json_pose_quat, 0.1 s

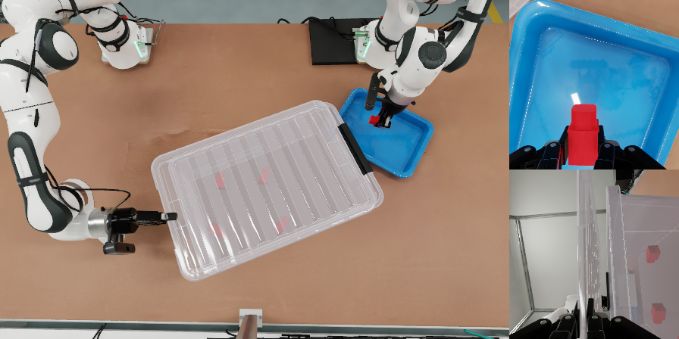R 708 -213 199, -8 99 6, -4 6 -100, 10. L 338 460 92, -3 0 -100, -96 29 3, 32. Camera 865 35 1058, -33 -2 -94, -1 100 -2
{"right": {"position": [0.708, -0.213, 0.199], "rotation": [0.729, -0.684, -0.016, 0.041], "gripper": 0.010}, "left": {"position": [0.338, 0.460, 0.092], "rotation": [0.009, 0.597, -0.802, -0.009], "gripper": 0.032}}

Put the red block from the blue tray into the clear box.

{"right": {"position": [0.709, -0.217, 0.270], "rotation": [0.785, -0.616, -0.001, 0.064], "gripper": 0.001}, "left": {"position": [0.336, 0.458, 0.164], "rotation": [0.021, 0.638, -0.770, 0.015], "gripper": 0.000}}
